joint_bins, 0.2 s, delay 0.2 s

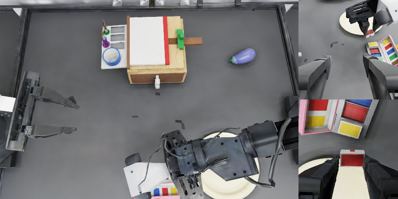R joints 13 21 9 3 62 -7, -97 -64 58, -4 -4 -100, 95 30 -5, 29. L joints 7 -44 70 59 -14 -54, -3 167 215, -8 -95 -31, -100 9 -1, 40. Camera -116 8 679, 30 1 -95, -1 -100 -1

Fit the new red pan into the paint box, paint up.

129 136 115 126 134 146 98 128 128 128 128 128 128 163
